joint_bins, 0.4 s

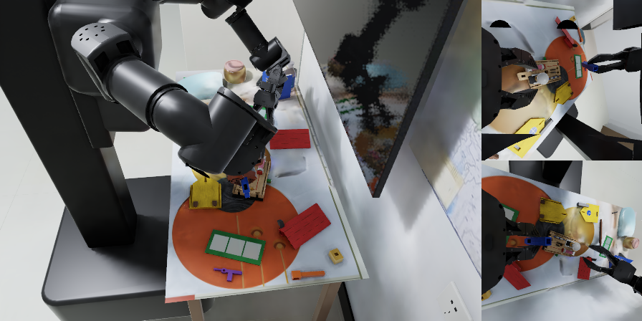R joints -107 -57 153 -134 -48 21 -4, 276 -131 168, 14 43 -89, 99 0 15, 22. L joints -73 38 -123 -63 37 -31 -53, 340 112 120, -35 -59 -73, -86 50 0, 56. Camera 194 -895 1032, 7 70 -71, 100 -9 0

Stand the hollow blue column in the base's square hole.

160 127 104 153 127 95 129 0 128 128 128 128 128 128 128 134
